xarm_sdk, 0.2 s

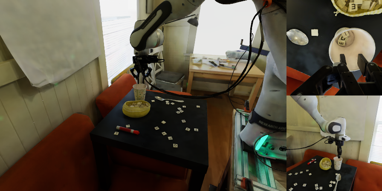R 641 -126 141, 2 0 -100, 78 63 2, 27. Camera 206 666 520, 41 -78 -47, -88 -47 1
arm.set_servo_cartesian([640.7, -126.3, 141.3, 179.0, 0.8, 129.1])
arm.set_gripper_position(261)

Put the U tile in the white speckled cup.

arm.set_servo_cartesian([580.2, -138.1, 140.7, 180.4, -0.5, 134.1])
